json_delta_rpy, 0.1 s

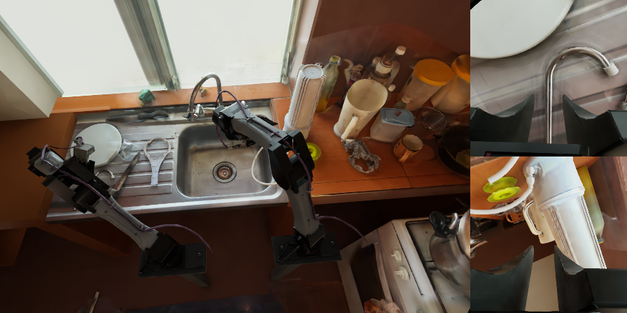R 384 -159 353, 37 -71 -60, 92 16 37, 28. L 330 594 170, 42 -15 -90, -34 -94 0, 39. Camera -162 12 1085, 52 -2 -86, -8 -100 -2

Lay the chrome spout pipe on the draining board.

{"left": {"position": {"x": 0.7, "y": 0.0, "z": 0.3}, "grip": 0.46}}
